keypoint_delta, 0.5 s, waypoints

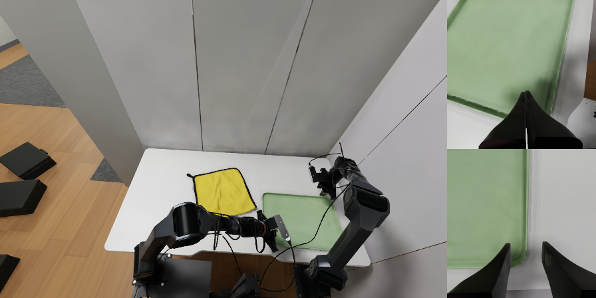R 520 823 455, 1 100 1, 5 -1 100, 36. L 249 830 258, 64 75 17, 26 0 -97, 0. Camera 908, 2 75 66, 100 -3 0

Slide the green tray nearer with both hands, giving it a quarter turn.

R500480502502502503504498512 L496476498514487498515488498
